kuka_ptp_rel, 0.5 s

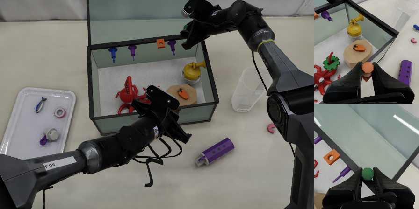R joints 11 130 -112 34 47 -56, 544 -85 162, 41 52 -75, 78 -62 0, 18. L joints -55 97 -50 96 14 -108, 288 -32 164, 60 -46 -65, -62 -79 -1, 17. Camera 3 4 852, 40 1 -92, -2 -100 -1

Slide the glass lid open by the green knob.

R: GRIP(0.4)
L: PTP_REL {A1 -0.09, A2 0.10, A3 0.06, A4 0.28, A5 0.08, A6 -0.37}
L: GRIP(0.0)
